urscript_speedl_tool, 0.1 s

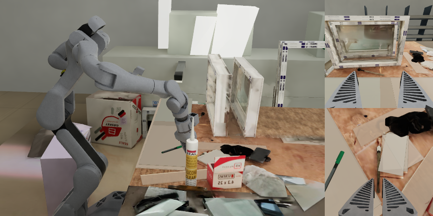R 143 795 1502, 23 93 28, 78 0 -63, 22. L -2 633 2035, 93 35 -9, -10 1 -99, 119. Camera 840, 0 34 94, 100 0 0

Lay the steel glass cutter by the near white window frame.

speedl(in_tool([0.000, 0.000, 0.000, 0.00, 0.00, 0.00]), a=5) # right
rq_move(215) # right
speedl(in_tool([0.000, 0.000, 0.000, 0.00, 0.00, 0.00]), a=5) # left
rq_move(2) # left
